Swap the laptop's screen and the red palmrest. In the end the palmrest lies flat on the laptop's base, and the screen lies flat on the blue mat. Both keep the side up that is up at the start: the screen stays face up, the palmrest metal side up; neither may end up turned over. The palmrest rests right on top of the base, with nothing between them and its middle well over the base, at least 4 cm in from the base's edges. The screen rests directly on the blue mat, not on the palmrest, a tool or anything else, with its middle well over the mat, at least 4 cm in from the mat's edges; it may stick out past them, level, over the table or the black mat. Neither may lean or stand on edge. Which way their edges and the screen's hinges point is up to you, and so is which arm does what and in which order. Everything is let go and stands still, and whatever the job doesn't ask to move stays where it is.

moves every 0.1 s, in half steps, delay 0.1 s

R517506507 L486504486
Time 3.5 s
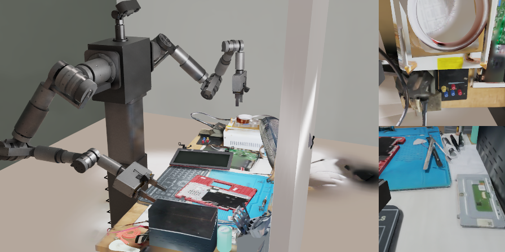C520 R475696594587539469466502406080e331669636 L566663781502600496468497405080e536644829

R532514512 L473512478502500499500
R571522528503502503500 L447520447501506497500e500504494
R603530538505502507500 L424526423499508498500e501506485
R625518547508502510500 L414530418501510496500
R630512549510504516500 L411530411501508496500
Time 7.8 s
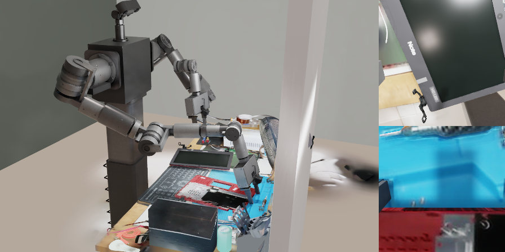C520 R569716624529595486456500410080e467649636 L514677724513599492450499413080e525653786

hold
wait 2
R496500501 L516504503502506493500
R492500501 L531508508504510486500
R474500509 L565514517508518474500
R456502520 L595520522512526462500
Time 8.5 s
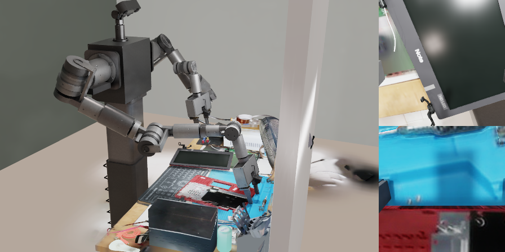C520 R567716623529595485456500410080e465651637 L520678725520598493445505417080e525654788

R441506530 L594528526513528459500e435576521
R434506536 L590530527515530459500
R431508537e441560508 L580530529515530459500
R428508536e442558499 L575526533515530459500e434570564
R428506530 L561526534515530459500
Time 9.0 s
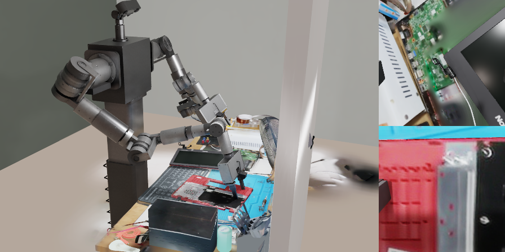C520 R552715632530595486456500410080e453664642 L546682730557582492433540437080e513669797

R429508532 L553524536514530457500
R430508536 L539522537515530459500e424552603
R430506536e446540498 L525522540515530459500
R428504536e447538489 L503520539517530458500
R431504527 L489516542519532457500e425514631
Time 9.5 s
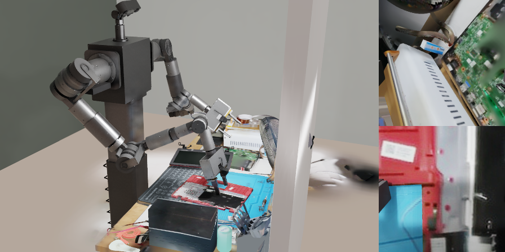C520 R533715641530594486456500410080e439675644 L559684738584550478446576465080e494681825

R444506526 L461514539517532458500e411508631
R457506524 L440510545517530458500
R481488511e495506480 L407510542518530462480
R498470501e517496471 L384506537516530462480e405474615
R501462478488490491500 L369510532513524472470e394476591
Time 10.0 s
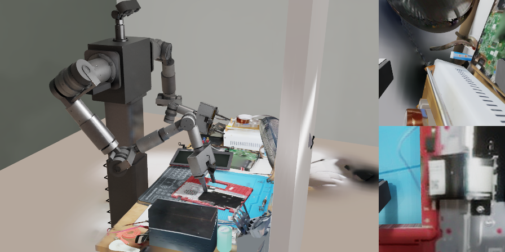C520 R524714646529595486456500410080e431680643 L544682745589520460472595485066e477680853

R492464473481480483500 L366512529513518478475
R473478467475470477500 L364510519508514482490
R461488463470464475500 L365510514507514485500e407478542
R446496462465462474500e389540414 L366516512506512487500e403478530
R441494466465462474500e379530405 L365520510507510489500
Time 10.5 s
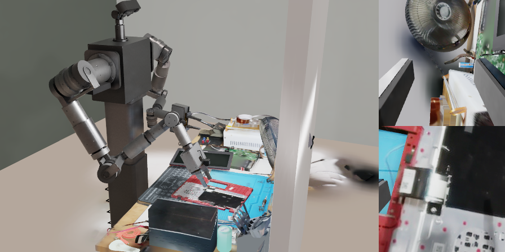C520 R520706639551583477478487403080e419685631 L510682751585504447492600495040e454675869

R435492468465460474500 L367528503506508492500
R432490471465460474500 L370536498504506494500e414488497
R427492473465462474500 L387558492503504497500e417496481
R424494476466462476500 L404580485501504497500
R420496478466462476500 L453596476
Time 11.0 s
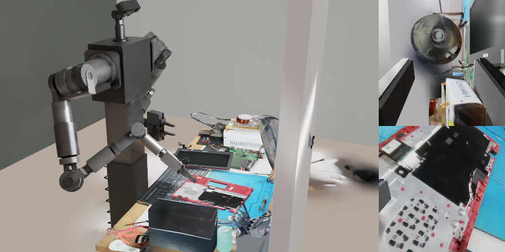C520 R505701633579558480506460409080e386686605 L478692750581500442499600499039e435672869

R419494480465460474500e348432408 L497606469e477526447
R414498486464460477470e348420425 L517576477e474516458
R407506490465462479470 L519550487
R407506495464462477487 L510522492
R406510499465462479500 L505504496e471492496
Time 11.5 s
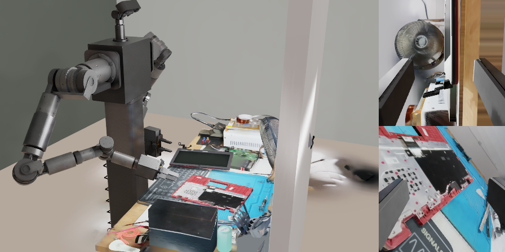C520 R486695631596529498520429432053e351668584 L476712745581500441500600499039e430677860

R402518505467460478500 Le458486500
R403520507467460478500e423426491 L499502504
R391530522462456475500e475428443
R379532535456448471500e508428416 Le476492498
R369542551454440466500e525444421 Le470488498
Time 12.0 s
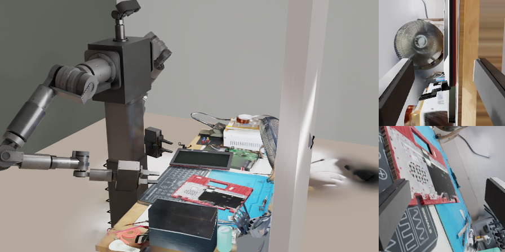C520 R467697632597512520519411459051e334652578 L477712745581499441500600499039e425675859

R365552556454438466500e529466443
R377572559460446470500e525498474
R404584547469460477500
R444562533480476486500
R468546522488486491500
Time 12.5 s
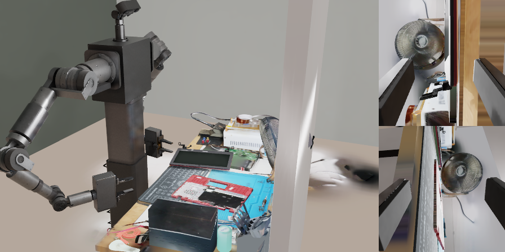C520 R439712643583501556503400497051e339648569 L478712745581499442500600499039e423675859

R485520512494494496500 Le487496498
R497506503e493504509 Le487496498
hold
hold
hold
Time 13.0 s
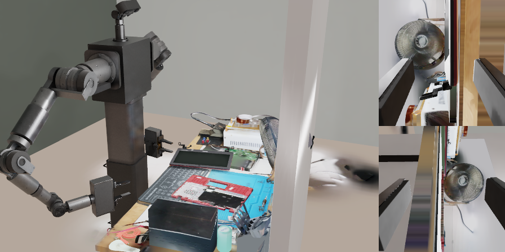C520 R437716645580500560500400501051e339650571 L478712745581499442500600499039e421674859

hold
R486500490
R474500482
R471478478
R471452478e460452495
R483424483503502501500e453436493
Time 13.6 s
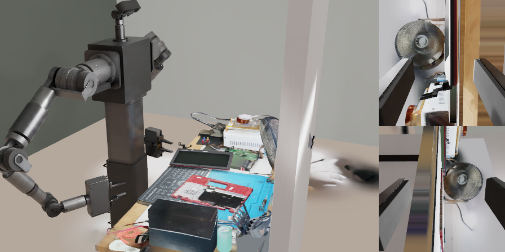C520 R432713642580500560500400501051e337646570 L478712745581499442500600499039e421674859

R495410485503506503500
R509426471510516509500
R518450455515526514500
R527474444519534517500
R535486437522540520500
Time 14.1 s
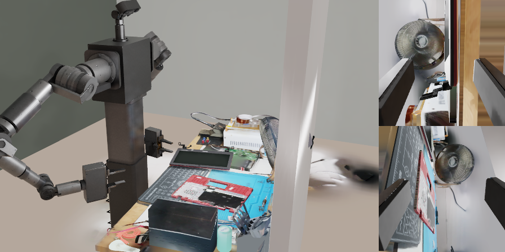C520 R435696634588502547507401491051e328633568 L478712745581499442500600499039e421674859

R543490436524542521500e467492533
R549490440526540520500e465500540
R556492444528540518500
R562494448528542518500
R570494452528542520500
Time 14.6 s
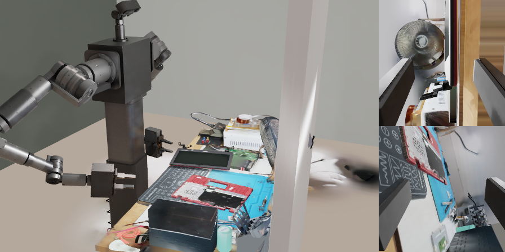C520 R448695617598514513517408466051e321633578 L478712745581499442500600499039e421674859

R576492456530542519500
R583488460529544517500
R592484454533548516500e574592486
R617500471537546525500e610636512
R637508485543548531500e646684577
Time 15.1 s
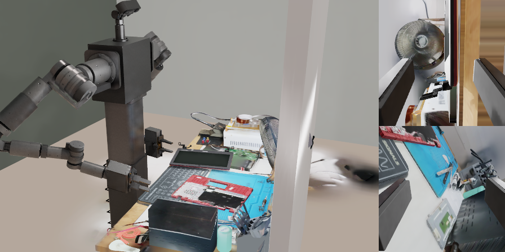C520 R465694606595526484513419443051e322650600 L478712745581499442500600499039e421674859

R660510507551548535526e707714615
R677506532554542532526e764712644
R684488551552536520513e794662652
R664480537540536511500
R647490531534534513500
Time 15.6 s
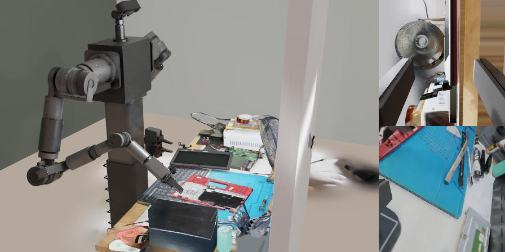C520 R498698605573558464503446416079e369686624 L478712745581499442500600499039e421674859

R645494538537532514500
R644496540537530514500
R642498541535528515500
R639500538536528517500
R638500536536530517500
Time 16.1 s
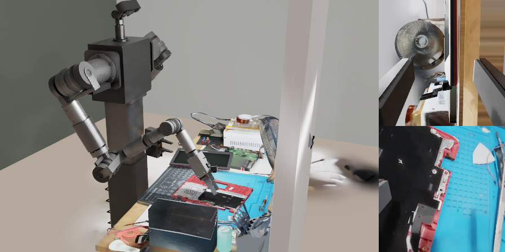C520 R532702612550580467482473405079e425681643 L478712745581499442500600499039e421674859

R639500531536530517500e668392470
R637500528536528519500e659374446
R613508507527522516500
R593514505523518511500
R546534505513510506500
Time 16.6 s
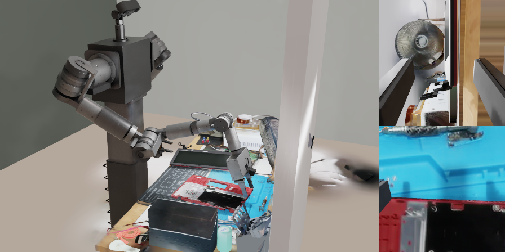C520 R563707618530594484460497408079e462655638 L478712745581499442500600499039e421674859

R515538499
R492540503
R485532505499500498500
R486520507
R484514508e482526496
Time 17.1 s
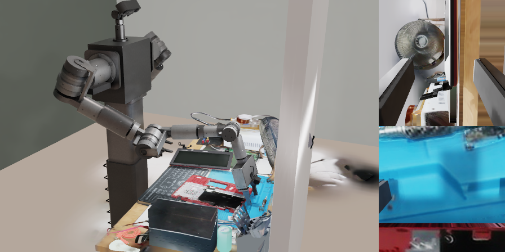C520 R565715618528595486458500409079e465651636 L478712745581499442500600499039e421674859

R486508507497500499500e484522491
R487504500
R492504501
R496502499
hold
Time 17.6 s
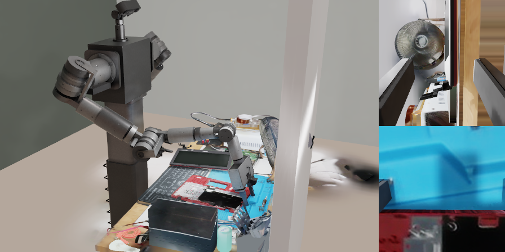C520 R563716620529594485458499409079e462656635 L478712745581499442500600499039e421674859

hold
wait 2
R494504502
R491508503
R483508506
R478506510
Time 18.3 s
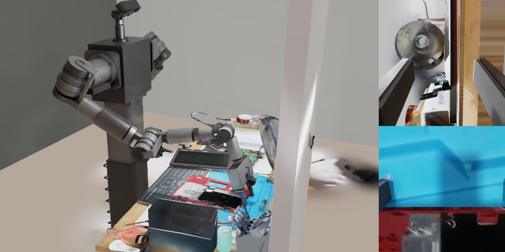C520 R562716620530594485457499409079e460657636 L478712745581499442500600499039e421674859

R469504515
R464502517e469534496
R453504523e462540494
R446504521
R441506525
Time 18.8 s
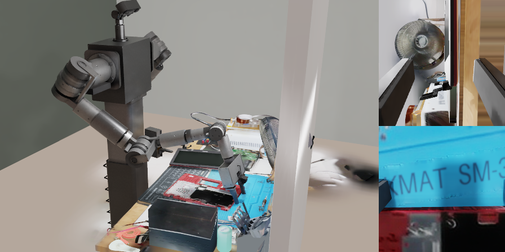C520 R553716625530594485458499409079e453665637 L478712745581499442500600499039e421674859

R438506528
R436506529
R435506532e449538499
R435506532e449536493
R437506525
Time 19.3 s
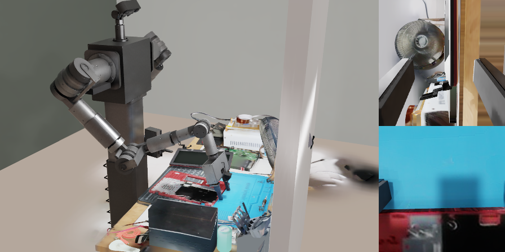C520 R535717633530594486458500409079e440675641 L478712745581499442500600499039e421674859

R437504527
R436504529
R447504525
R461504520e470516487
R480502509e485510482
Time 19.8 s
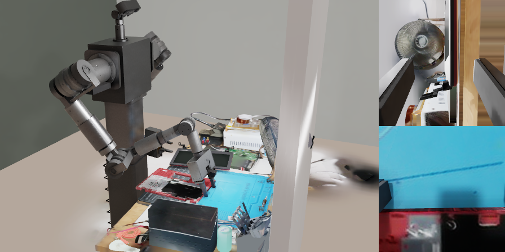C520 R523717639530594486458500409079e430680642 L478712745581499442500600499039e421674859

R494502496
R497500499
R498500501
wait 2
R504484499
R506468498
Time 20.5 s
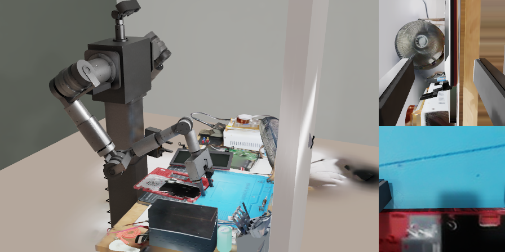C520 R521717640529595486458499409079e428681640 L478712745581499442500600499039e421674859

R502458495493492492500
R495456493486484486500
R475472490478472480500e443528454
R462486488472464474500e408538439
R452494483467462472500
